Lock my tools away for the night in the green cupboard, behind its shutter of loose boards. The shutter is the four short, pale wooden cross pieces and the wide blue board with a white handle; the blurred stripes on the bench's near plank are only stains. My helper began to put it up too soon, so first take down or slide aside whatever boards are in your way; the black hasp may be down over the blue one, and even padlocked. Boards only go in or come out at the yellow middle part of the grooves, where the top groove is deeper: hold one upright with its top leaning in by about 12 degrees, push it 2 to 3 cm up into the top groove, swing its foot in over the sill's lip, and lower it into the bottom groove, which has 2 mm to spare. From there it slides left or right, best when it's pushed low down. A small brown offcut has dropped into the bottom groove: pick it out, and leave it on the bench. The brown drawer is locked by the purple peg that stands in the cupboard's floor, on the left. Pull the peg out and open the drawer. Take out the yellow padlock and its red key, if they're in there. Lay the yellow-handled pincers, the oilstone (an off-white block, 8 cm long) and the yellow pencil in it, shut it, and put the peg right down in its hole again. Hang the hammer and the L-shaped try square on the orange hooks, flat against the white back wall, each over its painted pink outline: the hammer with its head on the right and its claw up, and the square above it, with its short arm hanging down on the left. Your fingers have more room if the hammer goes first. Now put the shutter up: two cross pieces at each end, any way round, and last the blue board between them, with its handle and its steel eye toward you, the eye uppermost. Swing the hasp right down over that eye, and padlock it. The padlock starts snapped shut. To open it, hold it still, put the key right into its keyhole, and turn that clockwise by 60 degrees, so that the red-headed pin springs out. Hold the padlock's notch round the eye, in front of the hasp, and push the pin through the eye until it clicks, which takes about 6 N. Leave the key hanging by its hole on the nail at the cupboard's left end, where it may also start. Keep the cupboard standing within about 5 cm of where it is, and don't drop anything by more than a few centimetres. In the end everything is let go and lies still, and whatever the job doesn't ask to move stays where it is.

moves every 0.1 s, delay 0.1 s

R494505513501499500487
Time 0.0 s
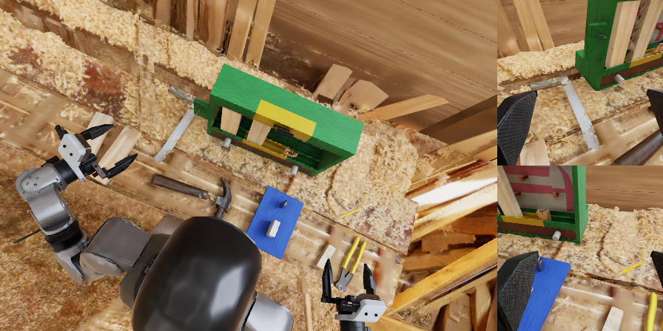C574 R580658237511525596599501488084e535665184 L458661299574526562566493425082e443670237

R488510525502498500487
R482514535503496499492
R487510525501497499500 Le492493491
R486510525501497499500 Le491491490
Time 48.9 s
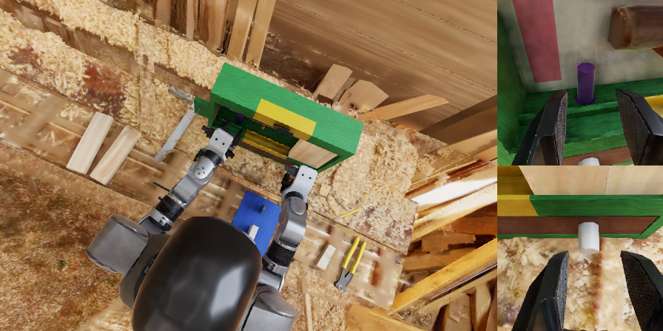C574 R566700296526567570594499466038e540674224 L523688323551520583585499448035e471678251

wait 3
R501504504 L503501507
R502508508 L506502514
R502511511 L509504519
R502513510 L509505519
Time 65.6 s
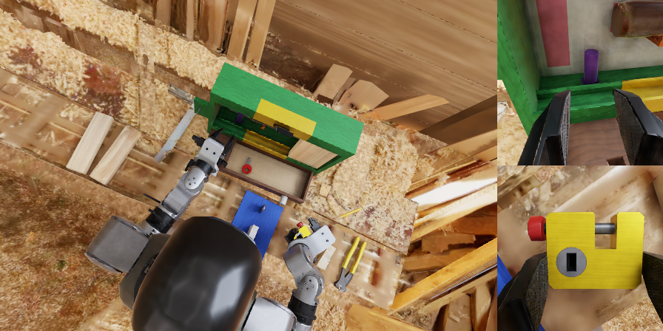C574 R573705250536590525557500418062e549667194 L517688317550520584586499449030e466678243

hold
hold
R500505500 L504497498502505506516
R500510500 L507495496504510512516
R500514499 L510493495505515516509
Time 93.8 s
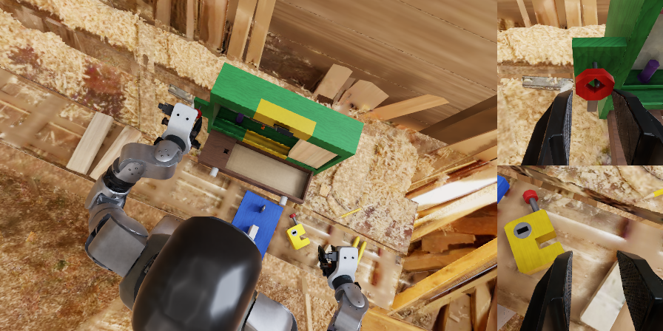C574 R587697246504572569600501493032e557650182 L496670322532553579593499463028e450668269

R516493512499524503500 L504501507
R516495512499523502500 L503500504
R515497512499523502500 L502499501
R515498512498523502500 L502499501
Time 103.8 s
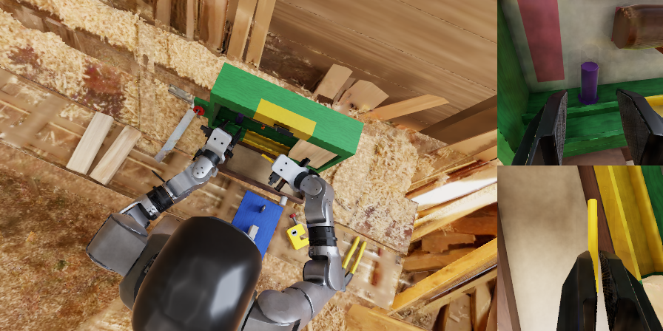C574 R549696300459572556553469579006e566656230 L522689323551520584585499448035e462676259

R500498501
R500499501
hold
hold
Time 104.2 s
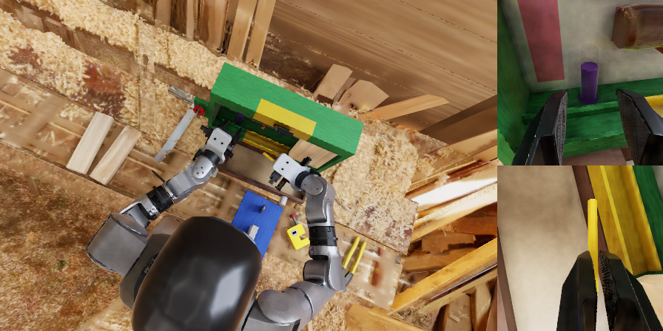C574 R549696301459572556553469579006e566656230 L522689323551520584585499448035e462676259

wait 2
R501504500499500500495
R502508500
R502515500
R501520499
R501522499
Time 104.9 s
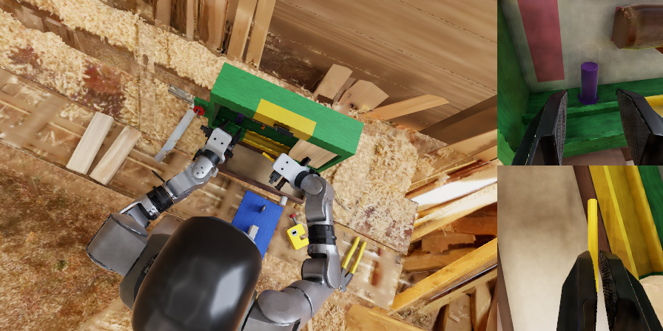C574 R549699301459572556553469579006e565657231 L522689323551520584585499448035e462676259

R501523498
R501520497
R500516497
R501513497
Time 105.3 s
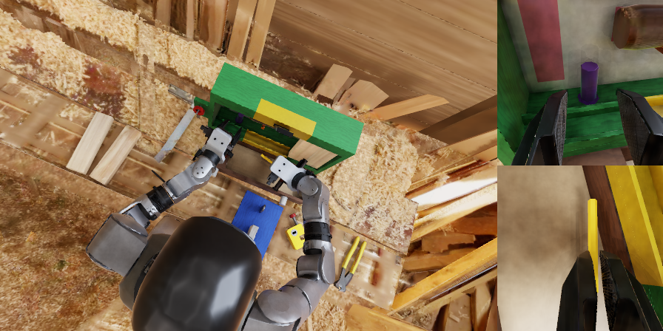C574 R550705301459572556553468579006e563658232 L522689323551520584585499448035e462676259

R500512498
R500509498
R500505498
R500502499499499499514
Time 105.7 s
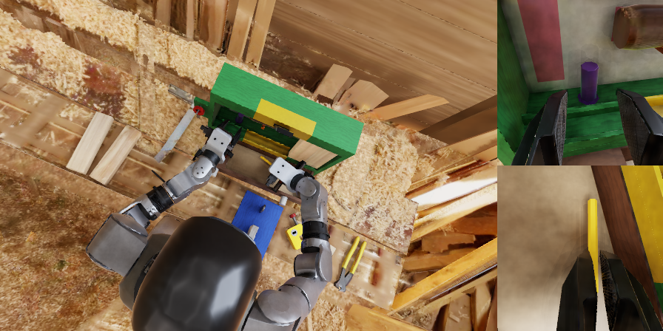C574 R550707301459572556553469579006e562659233 L522689323551520584585499448035e462676259

R500502499499499499510
R500502498499500499507
R499503497
R499503498
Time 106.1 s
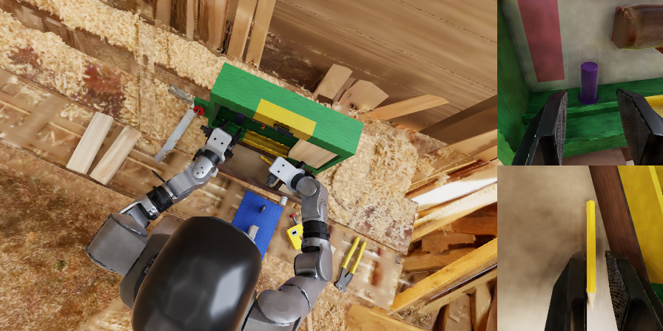C574 R550707301460572556553468579014e562659233 L522689323551520584585499448035e462676259

R501503498
R507492489
R513481480
R513468476498500502500
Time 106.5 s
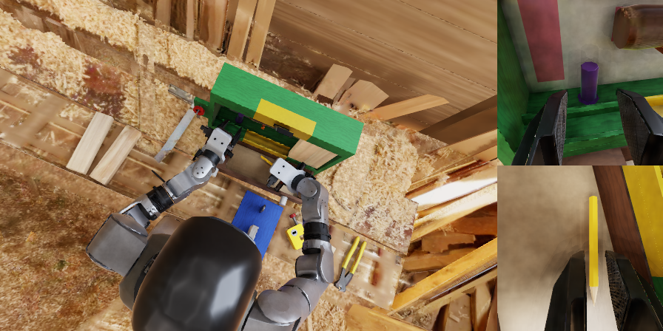C574 R553706297462575554553470579014e564657230 L522689323551520584585499448035e462676259

R510457481498500504500
R509453481493504506500
R510453478488509508500
R512467473489515510500
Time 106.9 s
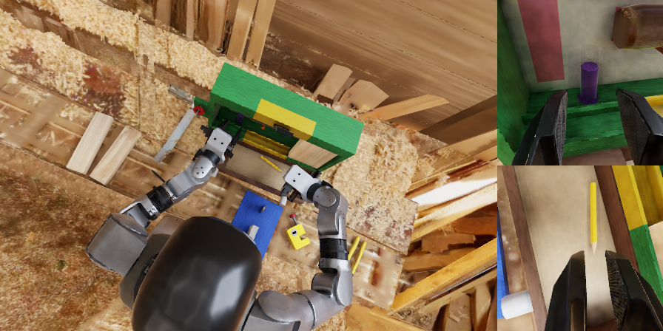C574 R557693289460578549557479579014e570652221 L522689323551520584585499448035e462676259

R516479469492519509500
R512489478497514506500
R515492480499515504540e499500476
R518495477499517504540e497501472
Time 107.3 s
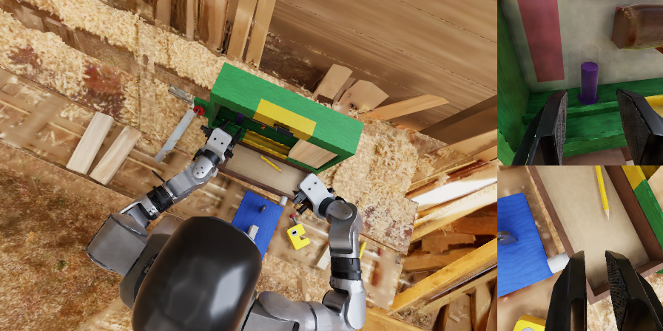C574 R561689280462579549572492569026e573649213 L522689323551520584585499448035e462676259

R519495479499515503535
R520494480501516502516
R520497476501518503507
R519498478500515502500
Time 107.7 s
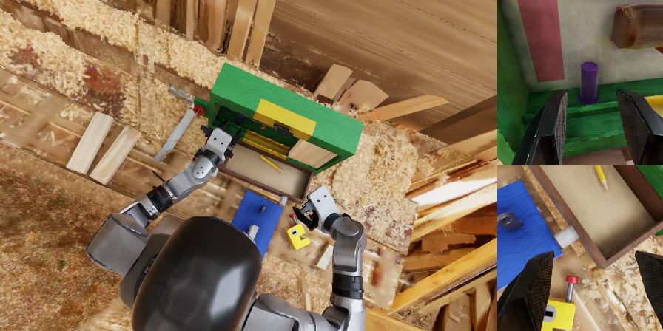C574 R567691270469580552585498553060e571649204 L522689323551520584585499448035e462676259

R520496480501515501500
R522499476501517501500
R519500478500516501500
R522498480501516501500
